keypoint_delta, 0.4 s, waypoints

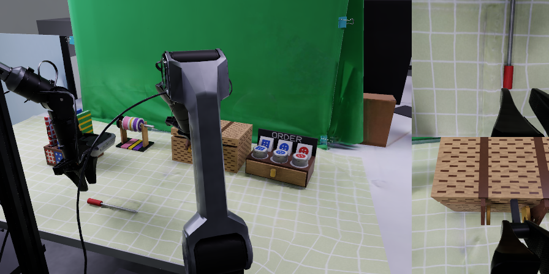R -26 375 869, 22 82 53, 92 0 -40, 20. L -296 426 710, 20 98 -6, -30 0 -95, 28. Camera 490, 0 39 92, 100 0 0

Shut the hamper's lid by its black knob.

R500505501504504494493504498 L500500500498500495501500504
